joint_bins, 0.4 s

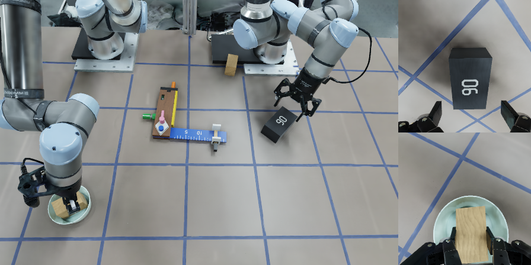R joints 87 -56 94 -139 -107 56, 697 -348 58, 16 -28 -95, -86 -51 0, 45. L joints -60 -79 -144 -41 71 254, 395 345 101, 25 -24 -94, 69 72 0, 88. Camera 891 -2 803, -51 5 -86, 1 100 5

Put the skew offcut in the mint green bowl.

128 129 128 127 128 128 14 128 128 128 128 128 128 255
